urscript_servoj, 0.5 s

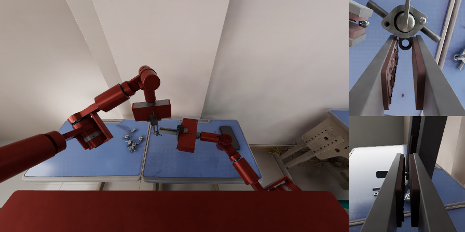R joints 123 -89 -118 -68 96 53 -78, 454 60 150, 21 98 -6, 98 -21 -1, 3. L joints -150 -106 148 -65 -51 111 103, 473 95 125, -12 -2 -99, -16 99 0, 11. Torso joints 590. Base. Head 0 48. Camera 111 -2 637, 67 0 -74, 0 -100 0
servoj([2.1404, -1.5485, -2.0583, -1.1877, 1.6767, 0.9287, -1.3636]) # right
rq_move(246) # right
servoj([-2.6142, -1.8586, 2.5751, -1.1415, -0.8875, 1.9403, 1.8043]) # left
rq_move(226) # left
set_torso([0.590])
set_base([0.000, 0.000, 0.0000])
set_head([0.0004, 0.8364])

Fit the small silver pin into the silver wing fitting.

servoj([2.1436, -1.5587, -2.0639, -1.1754, 1.6749, 0.9199, -1.3655]) # right
rq_move(255) # right
rq_move(255) # left
set_base([0.000, 0.000, 0.0001])
set_head([-0.0001, 0.8347])
